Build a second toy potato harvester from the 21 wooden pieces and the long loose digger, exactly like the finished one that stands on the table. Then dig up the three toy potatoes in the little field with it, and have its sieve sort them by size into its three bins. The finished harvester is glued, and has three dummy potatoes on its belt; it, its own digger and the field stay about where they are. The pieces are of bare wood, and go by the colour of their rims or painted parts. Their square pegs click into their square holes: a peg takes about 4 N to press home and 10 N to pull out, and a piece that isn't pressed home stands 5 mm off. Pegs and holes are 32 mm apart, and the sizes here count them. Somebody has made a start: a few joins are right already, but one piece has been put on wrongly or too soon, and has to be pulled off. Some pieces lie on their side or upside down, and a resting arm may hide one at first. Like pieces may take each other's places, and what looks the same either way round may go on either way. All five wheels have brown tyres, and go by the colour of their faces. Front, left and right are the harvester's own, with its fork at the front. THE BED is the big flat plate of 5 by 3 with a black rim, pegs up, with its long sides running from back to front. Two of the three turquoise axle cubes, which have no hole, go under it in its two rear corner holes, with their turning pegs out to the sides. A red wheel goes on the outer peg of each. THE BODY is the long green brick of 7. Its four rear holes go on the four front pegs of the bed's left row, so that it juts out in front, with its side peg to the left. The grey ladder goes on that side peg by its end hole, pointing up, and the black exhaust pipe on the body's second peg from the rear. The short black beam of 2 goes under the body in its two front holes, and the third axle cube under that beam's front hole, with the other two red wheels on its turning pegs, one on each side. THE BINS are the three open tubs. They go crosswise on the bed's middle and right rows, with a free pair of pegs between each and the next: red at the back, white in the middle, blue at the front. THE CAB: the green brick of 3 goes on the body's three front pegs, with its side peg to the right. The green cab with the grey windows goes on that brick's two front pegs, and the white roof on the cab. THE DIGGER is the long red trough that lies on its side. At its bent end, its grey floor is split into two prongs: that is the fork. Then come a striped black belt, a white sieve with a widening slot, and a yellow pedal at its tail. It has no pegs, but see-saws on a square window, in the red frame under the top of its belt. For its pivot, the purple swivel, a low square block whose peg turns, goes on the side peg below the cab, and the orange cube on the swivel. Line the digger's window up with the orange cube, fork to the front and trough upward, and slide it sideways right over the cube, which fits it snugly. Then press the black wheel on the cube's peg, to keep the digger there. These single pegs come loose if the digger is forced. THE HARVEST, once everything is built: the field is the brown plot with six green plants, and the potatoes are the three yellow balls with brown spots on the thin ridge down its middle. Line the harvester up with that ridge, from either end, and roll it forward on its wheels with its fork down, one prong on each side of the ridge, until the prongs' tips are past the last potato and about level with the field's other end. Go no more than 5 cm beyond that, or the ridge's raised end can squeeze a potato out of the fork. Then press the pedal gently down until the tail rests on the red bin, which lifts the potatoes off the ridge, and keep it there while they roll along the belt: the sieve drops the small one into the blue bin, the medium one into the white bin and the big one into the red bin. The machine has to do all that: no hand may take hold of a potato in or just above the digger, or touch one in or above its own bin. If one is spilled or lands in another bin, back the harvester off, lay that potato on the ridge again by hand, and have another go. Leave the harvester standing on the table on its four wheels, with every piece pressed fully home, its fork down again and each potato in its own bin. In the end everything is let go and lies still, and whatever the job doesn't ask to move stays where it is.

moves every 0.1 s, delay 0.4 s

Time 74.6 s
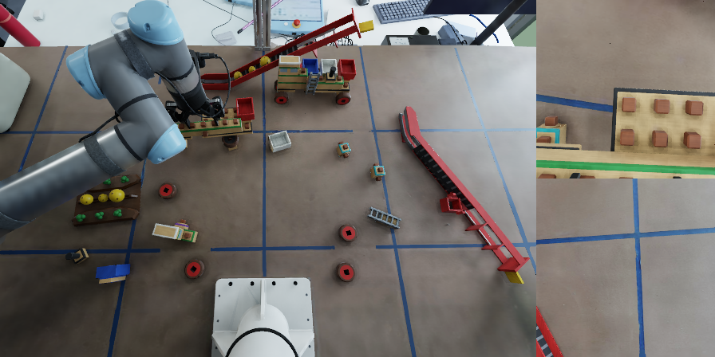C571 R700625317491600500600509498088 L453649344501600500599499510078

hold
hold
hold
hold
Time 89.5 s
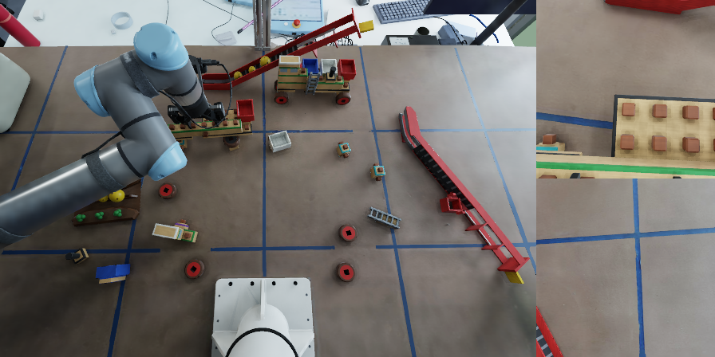C571 R700625317491600500600509498088 L453651346497599513600502509078

hold
hold
hold
hold
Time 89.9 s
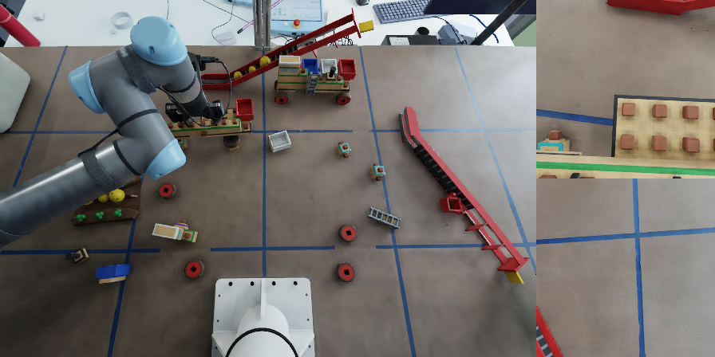C571 R700625317491600500600509498088 L452649345496599512600502509078

hold
hold
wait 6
L501503500501499500490
L501507500503499499490
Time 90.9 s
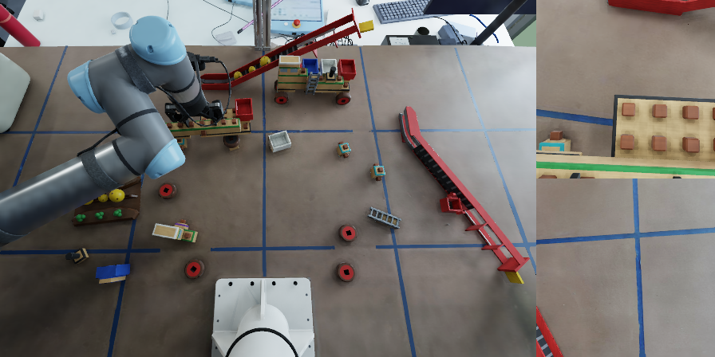C571 R700625317491600500600509498088 L452649346497599512600502509078

L501509500503499499490
L501511499
L502510498
L502507498
L502505498
L501503499
L501502499
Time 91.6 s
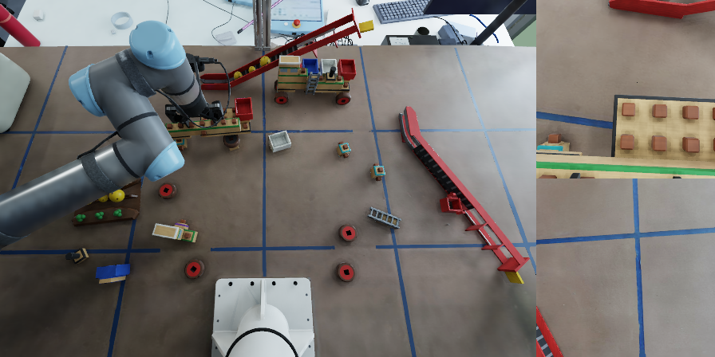C571 R700625317491600500600509498088 L452650346497599515600501510078

L501502499
L501502498
L501501499
hold
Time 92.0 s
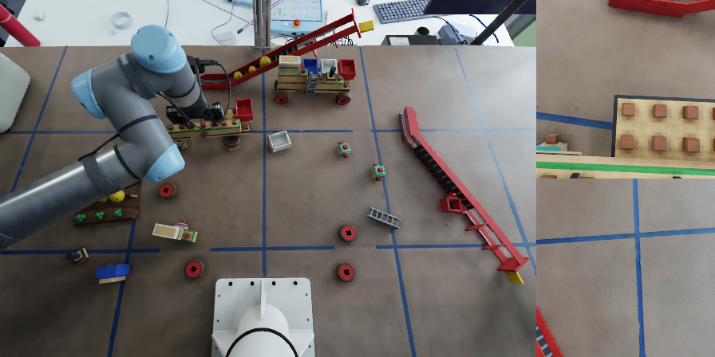C571 R700625317491600500600509498088 L452651346497599515600501510078

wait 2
L500501499
L500502499
L500502499
L500503499
L500500500
hold
L499499500
L499498500
L499497500
L499496500
L498495500
L498496500
L499496501
L499496501
L499496502
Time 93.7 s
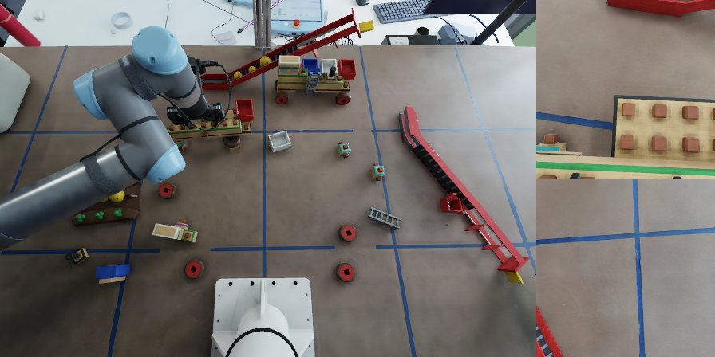C571 R700625317491600500600509498088 L452651346497599515600501510078

L499486502
L500477502501500500490
L500483502
L500492502
L501498502
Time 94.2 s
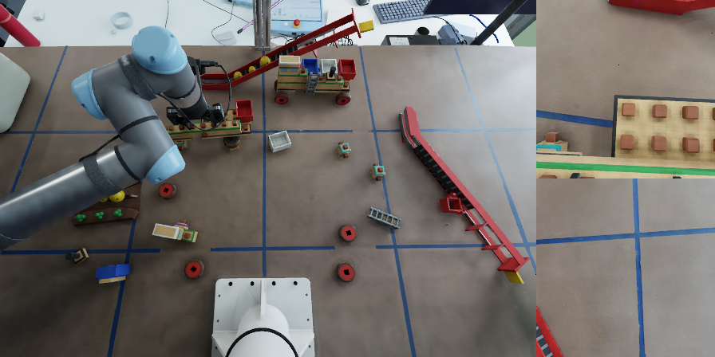C571 R700625317491600500600509498088 L452651345497599515600501510078

L501501502
L501501502
hold
hold
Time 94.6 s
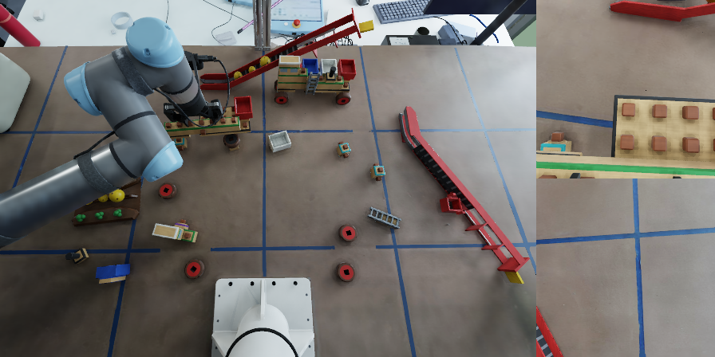C571 R700625317491600500600509498088 L452648346497599515600502510078

hold
hold
hold
hold
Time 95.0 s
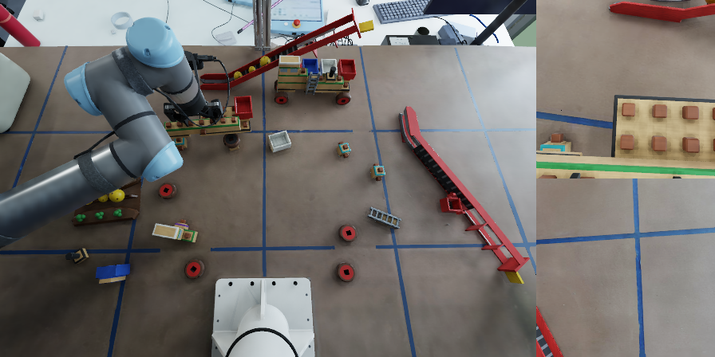C571 R700625317491600500600509498088 L452648346497599516600501510078

hold
L500504498501500501490
L501509497
L501512497
L501514497
L500511497
L499508498
L499505498
L499503498
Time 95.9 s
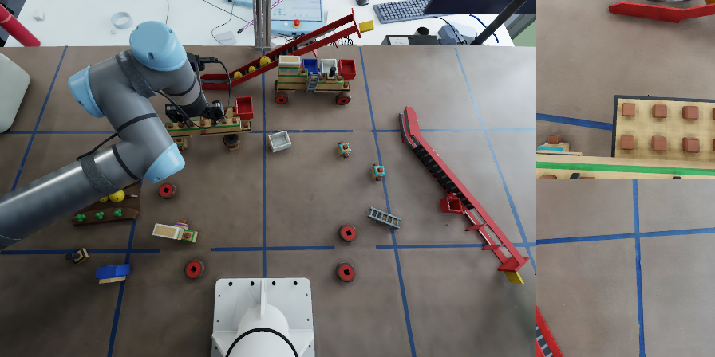C571 R700625317491600500600509498088 L452649346497599517600502510078

L499502499
L499502499
hold
hold
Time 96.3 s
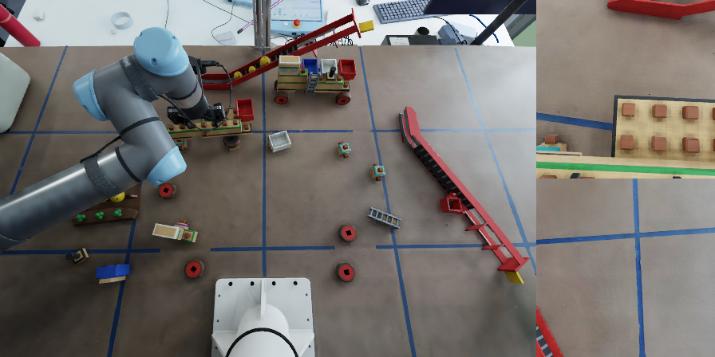C571 R700625317491600500600509498088 L453651346496599517600502510078

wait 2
L499502499500501500490
L498502499
L498503499
L498503499
L500500500
hold
L500499500
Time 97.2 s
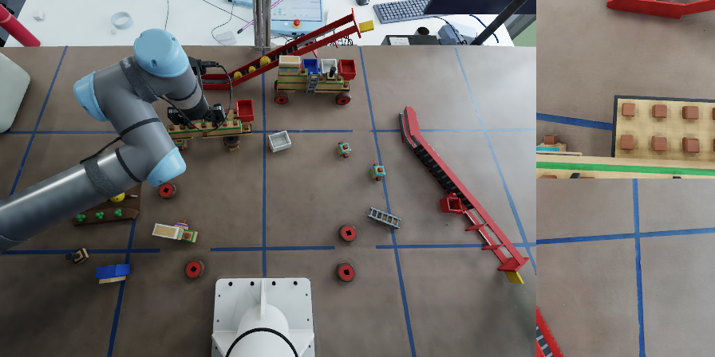C571 R700625317491600500600509498088 L453651346497598517600502509078

L500498500
L500497500
L500496501
L500496501
L500495502
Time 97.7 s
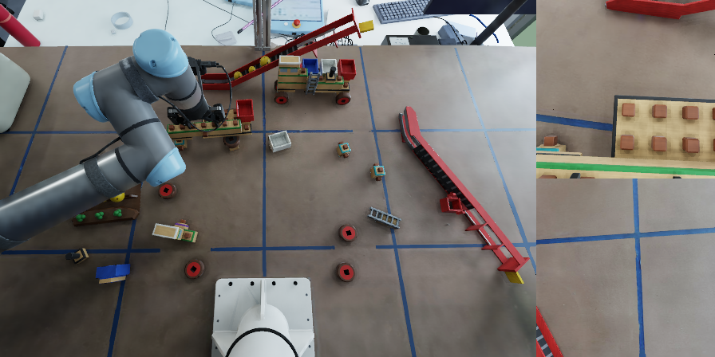C571 R700625317491600500600509498088 L452651346497598517600502509078

L500495502
L500495502
L500495502
L501487501
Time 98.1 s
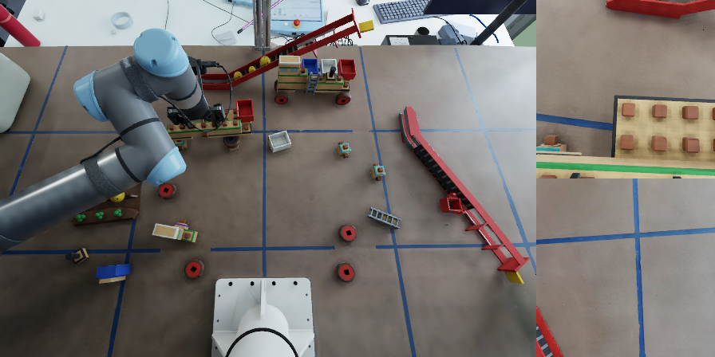C571 R700625317491600500600509498088 L452651346496599517600502509078

L501479500
L502481495
L502486491
L502494490
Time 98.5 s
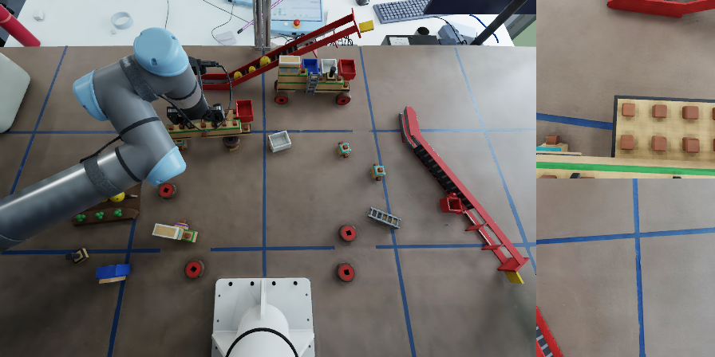C571 R700625317491600500600509498088 L452651346496599516600502509078

L501501490
L502503492
L502504494
L502502497
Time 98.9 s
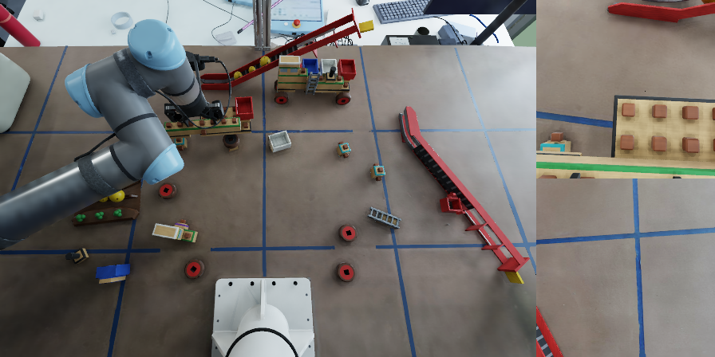C571 R700625317491600500600509498088 L452647345496599517600502509078

L502501498
L502501499
L502501499
L502500499
